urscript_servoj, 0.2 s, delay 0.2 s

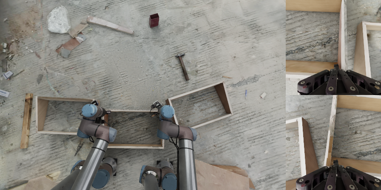R joints 82 -88 117 -118 -90 -15, 472 -176 132, 0 0 -100, -13 99 0, 0. L joints 77 -90 120 -119 -90 -16, 455 275 129, -1 0 -100, -8 100 0, 0. Camera 439 -37 1120, 18 1 -98, 5 -100 0
servoj([1.4238, -1.5315, 2.0373, -2.0649, -1.5689, -0.2693]) # right
rq_move(254) # right
servoj([1.3512, -1.5758, 2.0891, -2.0688, -1.5731, -0.2833]) # left
rq_move(254) # left

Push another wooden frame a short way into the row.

servoj([1.4117, -1.5200, 2.0252, -2.0642, -1.5689, -0.2739]) # right
rq_move(255) # right
servoj([1.3476, -1.5494, 2.0656, -2.0823, -1.5713, -0.2730]) # left
rq_move(255) # left
